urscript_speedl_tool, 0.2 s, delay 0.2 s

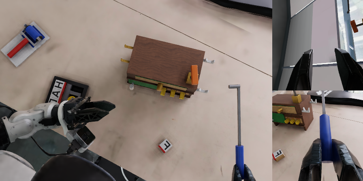R 224 698 -38, -7 26 96, 100 7 6, 16. L -62 662 88, 90 -43 4, 35 78 52, 30. Camera 832, 0 98 19, 100 0 0

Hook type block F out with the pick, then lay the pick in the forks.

speedl(in_tool([0.032, -0.024, 0.074, -0.60, -0.09, 0.24]), a=5) # right
rq_move(255) # right
speedl(in_tool([0.000, 0.000, 0.000, 0.00, 0.00, 0.00]), a=5) # left
rq_move(163) # left
